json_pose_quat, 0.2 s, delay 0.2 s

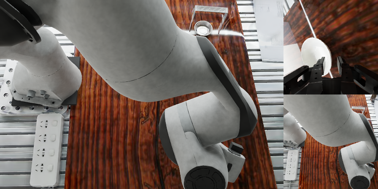R 441 -196 43, 21 45 -87, -37 -78 -50, 26. Camera 271 -370 800, -1 37 -93, 100 -1 -1
{"arm": {"position": [0.441, -0.196, 0.043], "rotation": [0.253, -0.943, 0.210, -0.054], "gripper": 0.026}}

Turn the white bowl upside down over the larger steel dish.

{"arm": {"position": [0.442, -0.196, 0.041], "rotation": [0.253, -0.943, 0.209, -0.055], "gripper": 0.000}}
